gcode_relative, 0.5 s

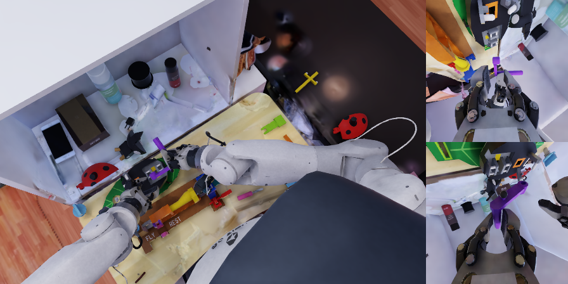R 429 -4 162, 62 47 -63, -26 88 41, 16. L 388 89 165, 43 -52 -74, 88 5 47, 28. Camera 131 39 1150, 25 -17 -95, -57 -82 0

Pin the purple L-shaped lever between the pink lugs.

T1 G91 G1 X7.0 Y-16.9 Z12.3 A1.1 B2.1 C-2.6 S0.0
T2 G91 G1 X-0.2 Y0.4 Z-0.1 A0.0 B0.0 C0.0 S28.5
